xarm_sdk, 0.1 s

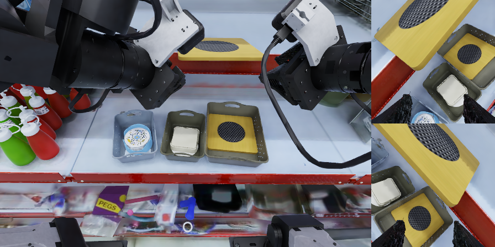R 216 -169 363, 78 35 -51, 59 -69 42, 44. L 219 11 352, 68 -48 -55, -71 -62 -34, 48. Camera -82 -1 548, 68 -4 -73, -3 -100 2
right.set_servo_cartesian([215.6, -168.6, 363.0, 140.5, -48.6, 71.9])
right.set_gripper_position(400)
left.set_servo_cartesian([219.5, 11.3, 351.7, -148.2, -49.7, -74.0])
left.set_gripper_position(436)

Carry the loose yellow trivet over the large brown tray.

right.set_servo_cartesian([216.4, -161.6, 383.8, 119.6, -40.6, 95.1])
right.set_gripper_position(390)
left.set_servo_cartesian([222.0, 7.5, 381.2, -127.4, -49.4, -99.4])
left.set_gripper_position(428)
